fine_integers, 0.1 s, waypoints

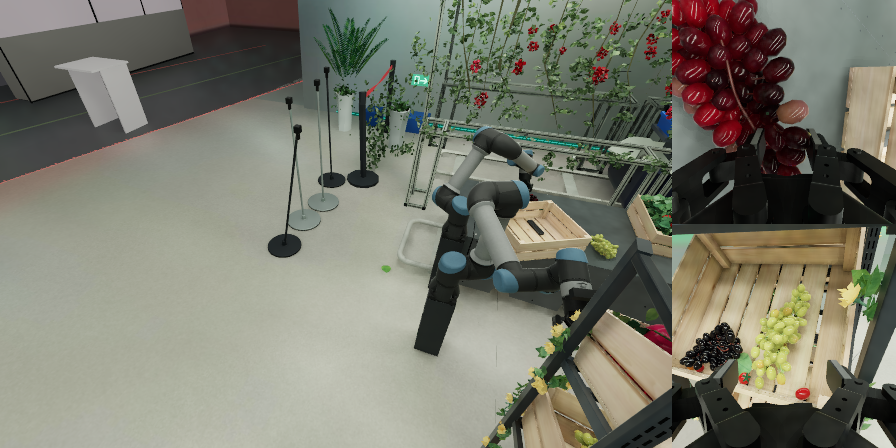R 338 -813 529, 16 -91 -39, -99 -15 -6, 78. L 400 739 79, 23 -39 -89, 44 -77 45, 37. Camera -110 -1486 1349, -28 72 -63, 93 37 0
33769,-81275,52855,16149,-14412,11315,7768,39961,73868,7930,25923,6882,1750,3657

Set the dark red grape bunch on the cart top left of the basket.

33804,-81243,52826,16086,-14324,11327,7781,39775,73795,7130,25871,7074,1661,73
